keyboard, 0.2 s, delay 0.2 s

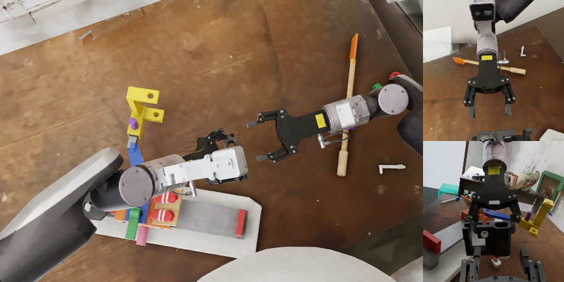R 94 825 243, -96 5 -28, -29 -24 93, 59. L 35 813 212, 67 64 38, 26 28 -93, 59. Camera 979, 0 96 28, 100 0 0

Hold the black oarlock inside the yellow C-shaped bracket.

R> a3 f5 q1 L> x41
